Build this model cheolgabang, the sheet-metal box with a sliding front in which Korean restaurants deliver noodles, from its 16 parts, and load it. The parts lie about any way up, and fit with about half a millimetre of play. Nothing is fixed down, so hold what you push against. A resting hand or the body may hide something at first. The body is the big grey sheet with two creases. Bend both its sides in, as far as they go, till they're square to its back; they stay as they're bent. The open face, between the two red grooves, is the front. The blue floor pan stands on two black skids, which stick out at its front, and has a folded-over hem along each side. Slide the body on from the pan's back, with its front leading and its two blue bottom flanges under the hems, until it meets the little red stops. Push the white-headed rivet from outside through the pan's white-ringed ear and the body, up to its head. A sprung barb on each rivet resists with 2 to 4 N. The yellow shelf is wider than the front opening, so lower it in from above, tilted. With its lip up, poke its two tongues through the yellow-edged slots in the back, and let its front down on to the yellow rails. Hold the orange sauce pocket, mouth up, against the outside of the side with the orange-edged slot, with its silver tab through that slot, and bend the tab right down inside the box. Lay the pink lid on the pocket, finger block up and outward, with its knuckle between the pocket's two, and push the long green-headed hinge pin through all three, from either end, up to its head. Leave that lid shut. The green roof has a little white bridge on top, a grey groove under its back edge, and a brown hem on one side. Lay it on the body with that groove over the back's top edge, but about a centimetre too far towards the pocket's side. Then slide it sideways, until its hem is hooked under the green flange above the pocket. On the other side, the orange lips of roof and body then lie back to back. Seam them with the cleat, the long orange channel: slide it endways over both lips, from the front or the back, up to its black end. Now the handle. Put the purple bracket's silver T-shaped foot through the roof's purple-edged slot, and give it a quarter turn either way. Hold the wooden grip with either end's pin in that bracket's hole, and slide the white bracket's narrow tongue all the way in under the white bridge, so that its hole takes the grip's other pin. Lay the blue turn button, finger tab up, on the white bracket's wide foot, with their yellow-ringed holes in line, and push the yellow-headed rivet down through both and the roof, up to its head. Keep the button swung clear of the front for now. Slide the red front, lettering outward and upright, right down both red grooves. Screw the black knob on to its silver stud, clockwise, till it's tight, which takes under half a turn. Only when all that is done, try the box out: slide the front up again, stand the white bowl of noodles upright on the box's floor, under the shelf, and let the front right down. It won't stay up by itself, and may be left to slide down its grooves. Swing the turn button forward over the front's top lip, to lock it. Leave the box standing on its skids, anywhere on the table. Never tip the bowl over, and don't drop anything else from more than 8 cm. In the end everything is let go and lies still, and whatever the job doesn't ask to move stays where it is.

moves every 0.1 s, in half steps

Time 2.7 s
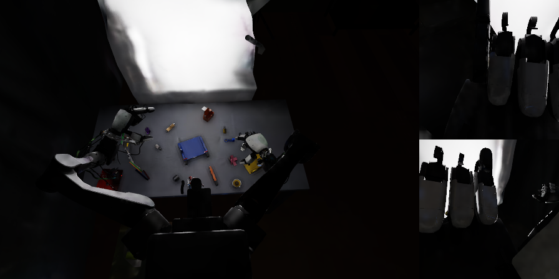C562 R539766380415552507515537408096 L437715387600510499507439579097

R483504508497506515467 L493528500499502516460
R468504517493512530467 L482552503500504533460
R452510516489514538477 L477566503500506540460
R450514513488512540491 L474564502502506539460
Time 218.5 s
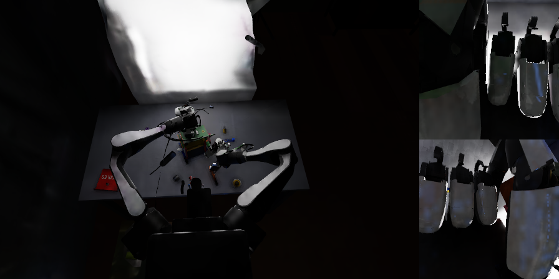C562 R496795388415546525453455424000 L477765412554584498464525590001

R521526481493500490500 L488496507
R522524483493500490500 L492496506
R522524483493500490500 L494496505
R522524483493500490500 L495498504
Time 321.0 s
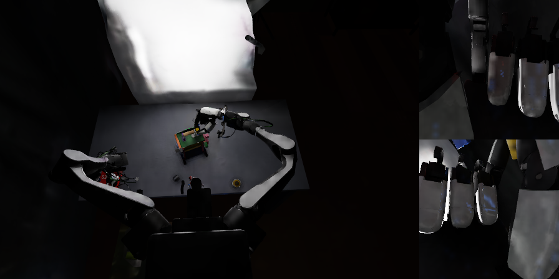C562 R485757404423522441561500421015 L369784345501598518400500507029

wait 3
R505498504497500500490
R511500504496502498490
R516502508
R514504509501502494490
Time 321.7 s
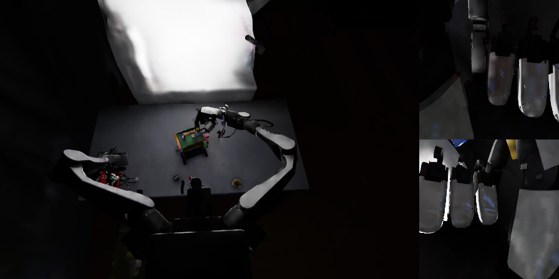C562 R486756404422519440561498421015 L369784345501598518400500507029

R510504507
R508504507
R506504505
R505506504
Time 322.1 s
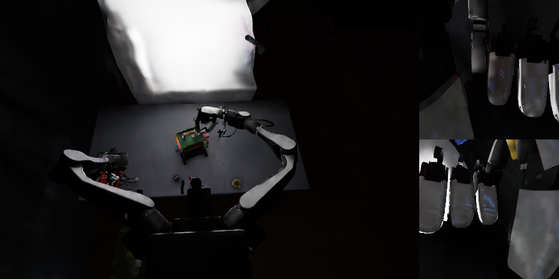C562 R486756404423521440561498421015 L369784345501598518400500507029

R505504504
R505504504
R504504502
hold
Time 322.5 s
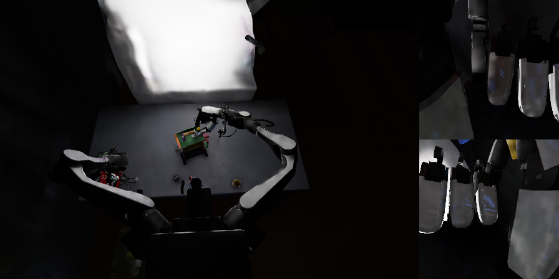C562 R487757405422521441560498420015 L369784345501598518400500507029

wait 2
R496504498500498500490
R495510496501496502490
R494510495
R494510495
R492508493
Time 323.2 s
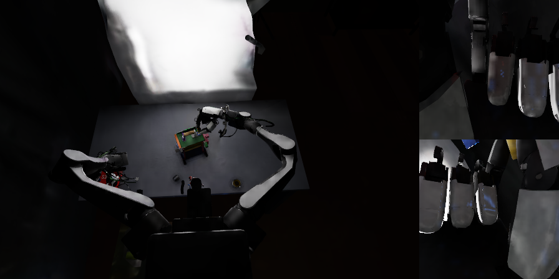C562 R487758405423522441561499421015 L369784345501598518400500507029

R493508498
R494508502
R496508501
R496506498
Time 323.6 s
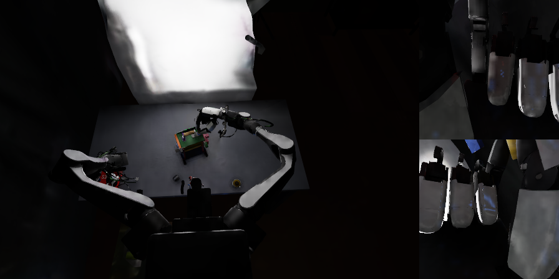C562 R487760406423522441561499421015 L369784345501598518400500507029

R495504496
R495506496
R496510495
R498514497
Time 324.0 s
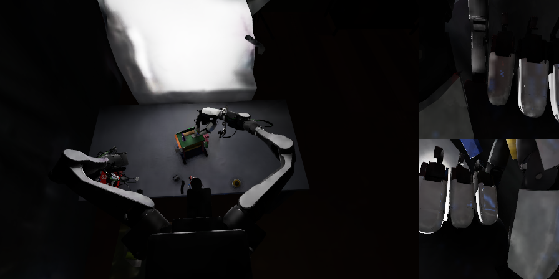C562 R487760405423522441561499421015 L369784345501598518400500507030

R498510497
R495506496
R496506495
R496506495
R496506495
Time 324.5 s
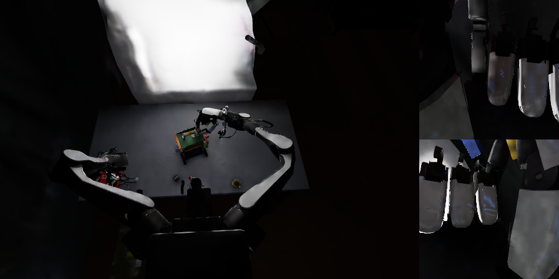C562 R487761405422521440561499421015 L369784345501598518400500507030

R496506495
R498504497
R498504497
R499504498
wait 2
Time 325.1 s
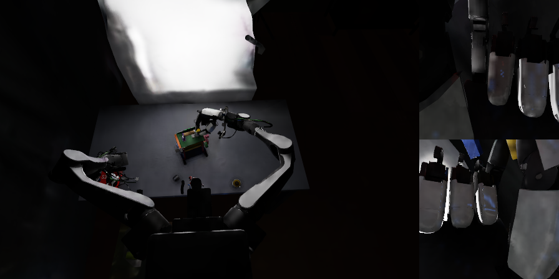C562 R487761405423521440561499421015 L369784345501598518400500507030

hold
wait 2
R500506500
R503512500
R503512500
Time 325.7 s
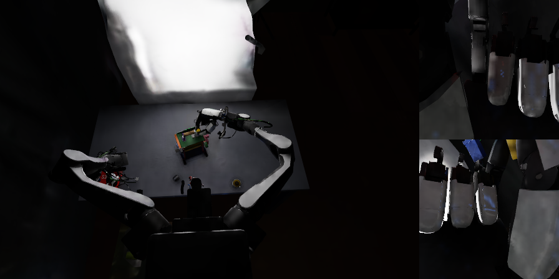C562 R487762405423521440561499421015 L369784345501598518400500507030

R502514499
R504518499
R503512500
R506514501
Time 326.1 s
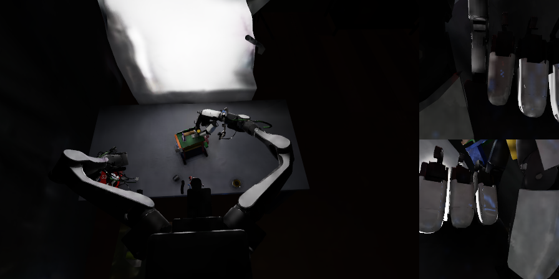C562 R487764405423520440561500421015 L369784345501598518400500507030

R506520501
R506520501
R506520501
R506520501
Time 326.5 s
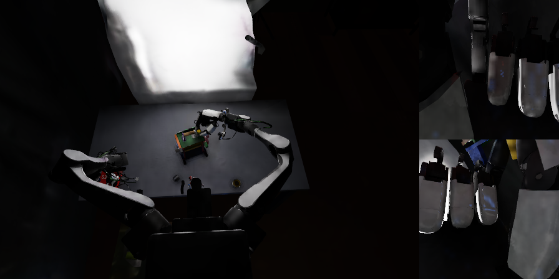C562 R487764405422518440562501421015 L369784345501598518400500507030

R506518501
R504518499501502494490
R506518501501502494490
R507518502501502494490
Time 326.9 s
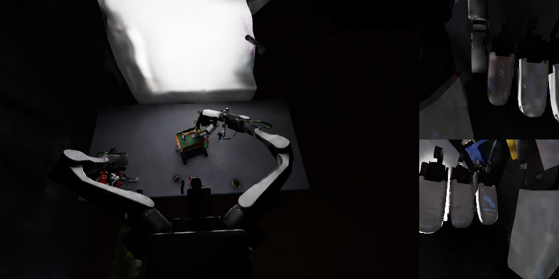C562 R487764405422518440561501421015 L369784345501598518400500507030

R507518502500502493490
R506518501500500493490
R507522500501500494490
R507526500502500493490
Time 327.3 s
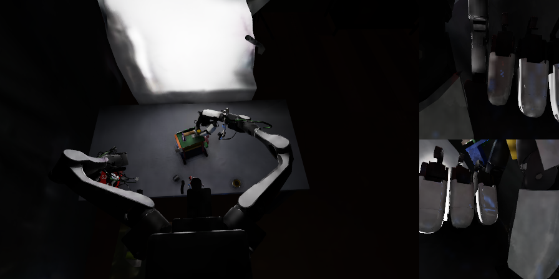C562 R487764405422517440561501421015 L369784345501598518400500507030

R509528498501502492490
R512532499501502492490
R510532500501500492490
R510532500500500490490
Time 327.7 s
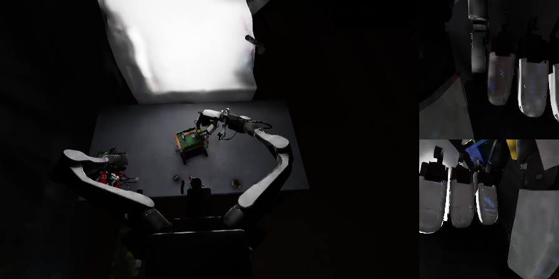C562 R487764405422516440561502421015 L369784345501598518400500507030

R509530498502500489490
R509530498502500489490
R510532500502500489490
R510532500502502489490
R509530498502502489490
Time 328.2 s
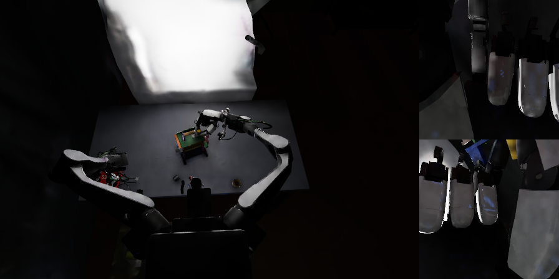C562 R487764405422515440561502421015 L369784345501598518400500507030

R510530500502502489490
R511532502502502489490
R511532502502502489490
R510520503501502492490 L500498500
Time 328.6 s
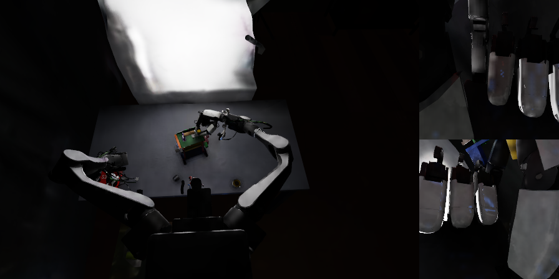C562 R487764405422515440561502421015 L369784345501598518400500507030

R508510501501500494490 L502498499498502501500
R506504501500500497490
R501498502500500500490
R502498503500500500515
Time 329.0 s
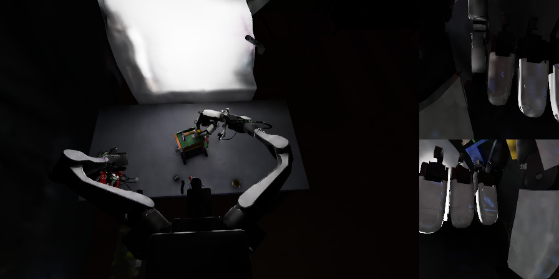C562 R487764405422515440561502421015 L369783346501598518400500507030

R503500500502500499515
R503500500502500499512
R504498502500502500507
R504498502500502500506
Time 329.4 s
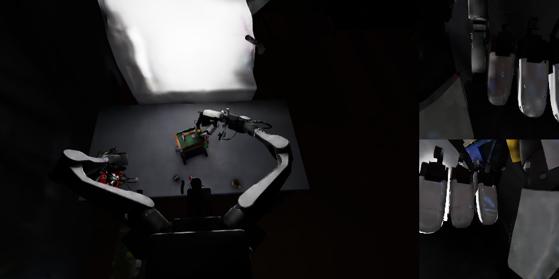C562 R487764405422516440561502421019 L368783346501598518400499507030

R502496503500502500505
R501496502500500500505
R501496502
R501496502
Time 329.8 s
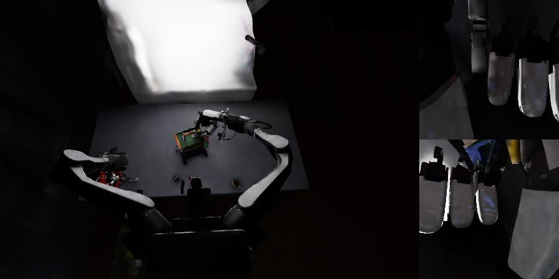C562 R487764405422516440561501421020 L368783346501598518400499507030

R500470500
R499446498
R517436482509492496478
R534438469517486492478
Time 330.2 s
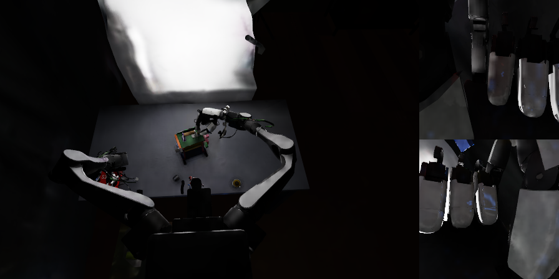C562 R487758403424518438563501423015 L368783346501598518400499507030

R535458473514488492487
R540468467517486489500
R544474456523480487500
R532478463515484493500
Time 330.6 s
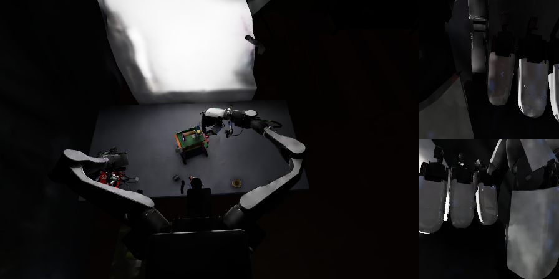C562 R495752396434534432573505432000 L368783346501598518400499507030

R532478466514482492500
R534480459519478485500
R532476456522470483500
R526478462519470483500
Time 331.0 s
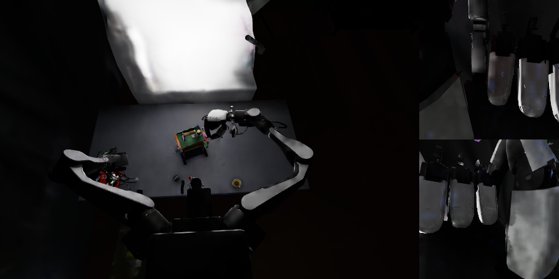C562 R501749389448546429582504443000 L368783346501598518400499507030

R514484479518468481500
R503488490515466481500
R488492507514468479500
R476492518513468477500
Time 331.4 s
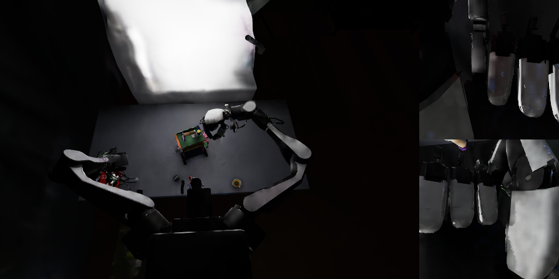C562 R503748387470560426592497461000 L368783346501598518400499507030

R463492528513468475500
R454492532512470473500
R445494534511470472500
R440494530509470473500
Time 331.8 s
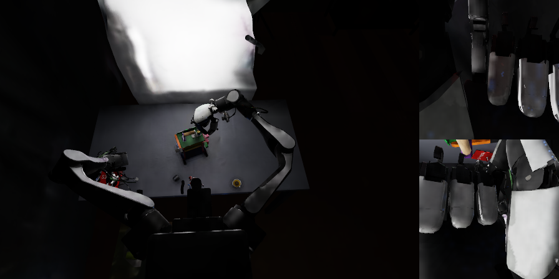C562 R496748394500570429596480480000 L368783346501598518400499507030

R437496526509470473500
R434494523511470472500
R434496515511470472500
R433496511511468474500
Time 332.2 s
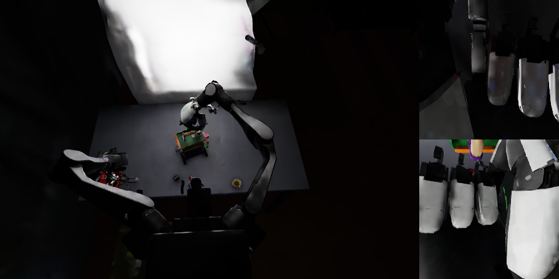C562 R486748399527573437593462496000 L368783346501598518400499507030

R434502503509468473500
R438506497508470474500
R457504493505480484500
R474514492501492492500
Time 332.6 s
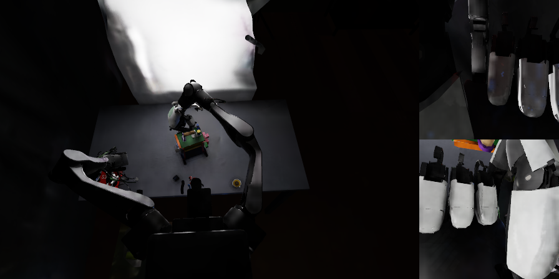C562 R476749399546571447586450508000 L368783346501598518400499507030

R490524497
R500530503500500497500
R498518501
R500512500
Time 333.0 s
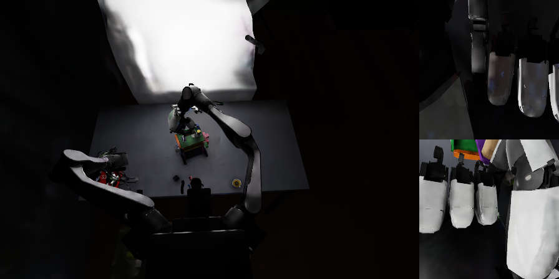C562 R477754399548570448585448509000 L368783346501598518400499507030

R502512499
R502510499
R504512499
R506516501
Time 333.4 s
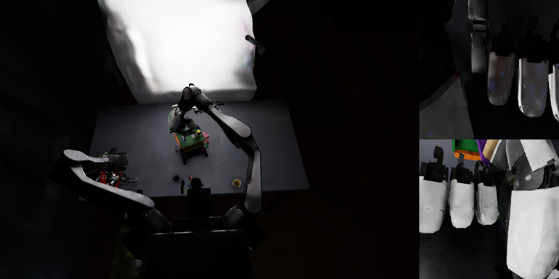C562 R476754399547571448586449509000 L368783346501598518400499507030

R507522500
R507522500
R507520500
R507520500
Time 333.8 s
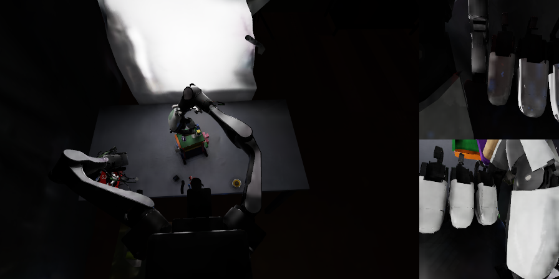C562 R476755399546571448586450509000 L368783346501598518400499507030

R507520500
R507520500
R507520500
R507520500
R507520500
R507520500
R507520500 L498522501
R507520500 L498540501
R507520500 L500546500
R507520500 L503542500
